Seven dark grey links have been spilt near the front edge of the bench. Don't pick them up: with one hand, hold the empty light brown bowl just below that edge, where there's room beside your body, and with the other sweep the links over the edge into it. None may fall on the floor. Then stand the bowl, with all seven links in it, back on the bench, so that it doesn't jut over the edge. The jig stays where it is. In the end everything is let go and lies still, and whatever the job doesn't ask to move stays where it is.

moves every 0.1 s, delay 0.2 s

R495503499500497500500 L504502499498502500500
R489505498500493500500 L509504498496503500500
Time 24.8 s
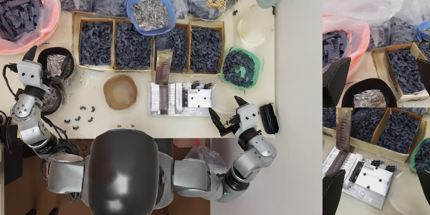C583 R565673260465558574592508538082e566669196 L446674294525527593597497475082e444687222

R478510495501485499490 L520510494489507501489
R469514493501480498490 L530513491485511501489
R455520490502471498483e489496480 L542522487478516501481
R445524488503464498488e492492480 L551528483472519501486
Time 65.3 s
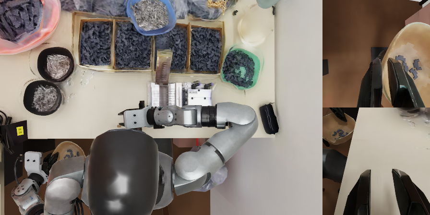C583 R495697247419558496495500600027e571644243 L432729214529577557595470492008e451660174

R550492490500502501507 L501434503507511499492
R538496492499502501506 L504440507507511499492
R528498493 L506450510506510500492
R514501494 L515468521504508500492
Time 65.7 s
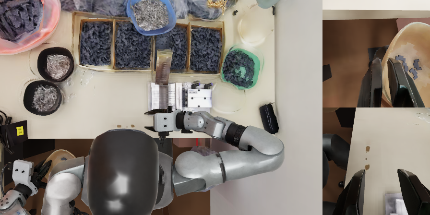C583 R513693246419558502501498600038e578634228 L433708213537573557593470478008e451648170

R508503496 L523480529503507500492
R504504495 L533491542501507500492
R504505496 L540497548500507500492
R504505496 L546500551499508499492e470515513
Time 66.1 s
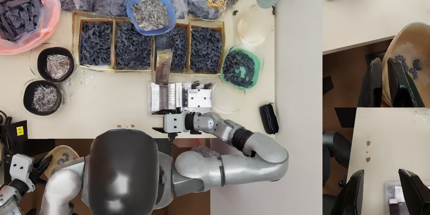C583 R516692245418557501500498600039e578631225 L440699223542571556590473467008e448643171

R504505496 L547500551499507499492
R503504497 L547501549498507499492
R502502498 L547502546497507499492
R502501499 L546504543495507499492
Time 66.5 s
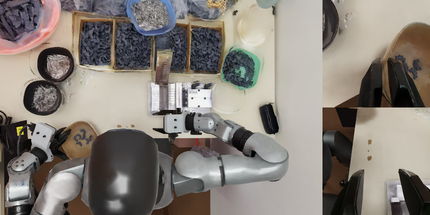C583 R516693244418557500500500600039e578631225 L455698245548570553586475455008e436651181

L546505540493507499492e466530588
L541509533492506499492e481518582
L535513528492505499492
L524521518493503499492
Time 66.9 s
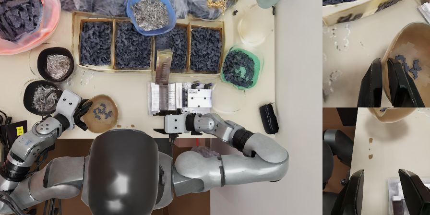C583 R517693244418558500500500600039e578631225 L471697264553569549580476446008e423664205

L515527511494502500492
L505527504496500501492
L502520503
L500510503
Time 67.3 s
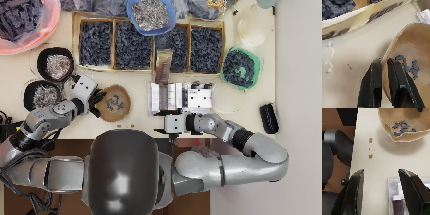C583 R517693244418558500500500600039e578631225 L478705269556572542578471445008e423668219

L500502504
L498502503
L498502502
L498502502
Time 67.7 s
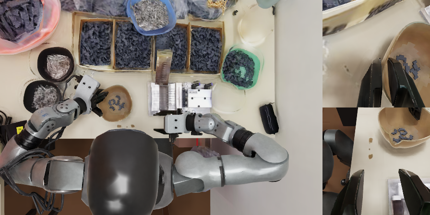C583 R517693244418558500500500600039e578631225 L479707269557571542578470445008e424670219

L498502502
L498502502
L498502502
L498502502
L497502502
L497502502
L498502502
L498501502
L497502502
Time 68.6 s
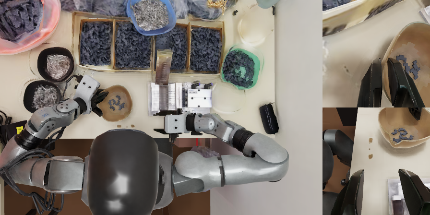C583 R517693244418558500500500600039e578631225 L479707269557571542577470444008e424670219

L497502502
L497501502500500502531
L498501501500500502531
L502497500501501499522
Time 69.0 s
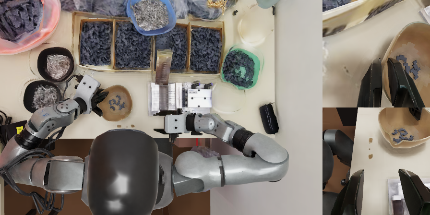C583 R517693244418558500500500600039e578631225 L478708270555573542579472445016e424670219

L502496501501501498505
L502496501
L500498502
hold
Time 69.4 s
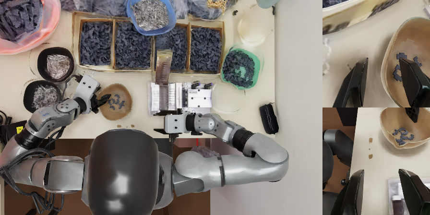C583 R517693244418558500500500600039e578631225 L478707269556572541578472445039e424670219

L498493502
L497486503
L494472504
L493461505
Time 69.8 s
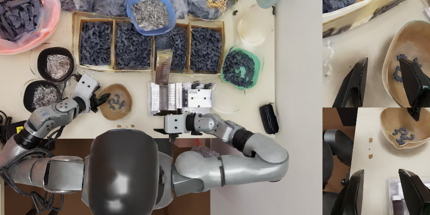C583 R517693244418558500500500600039e578631225 L477705271555572543579472445039e423668220

L494464504
L497473502
L499486501
L499494501
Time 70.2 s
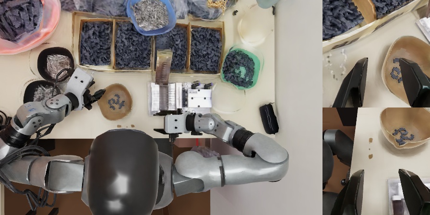C583 R517693244418558500500500600039e578631225 L475694272555572542578473444039e420662223

hold
L498500501
L498500501
hold
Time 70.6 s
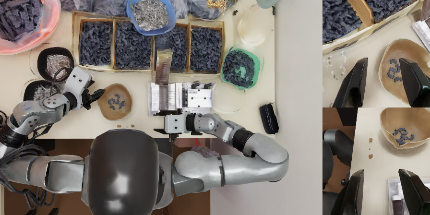C583 R517693244418558500500500600039e578631225 L475692272556571542578472444039e419660224

hold
hold
hold
hold
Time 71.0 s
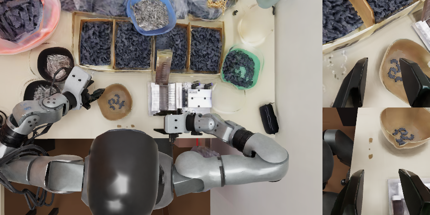C583 R517693244418558500500500600039e578631225 L474692272556571542578472444039e419660224

hold
hold
hold
hold
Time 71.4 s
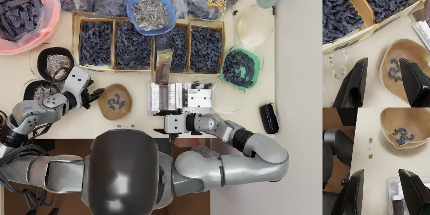C583 R517693244418558500500500600039e578631225 L474692273556572542578472444039e419660224

hold
hold
hold
hold
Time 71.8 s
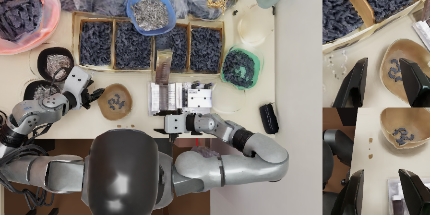C583 R517693244418558500500500600039e578631225 L474692272556572542578472444039e419660224

hold
hold
hold
hold
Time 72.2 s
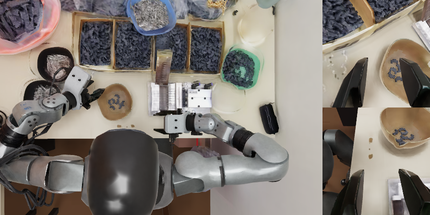C583 R517693244418558500500500600039e578631225 L474692272556572542578472444039e419660224

done
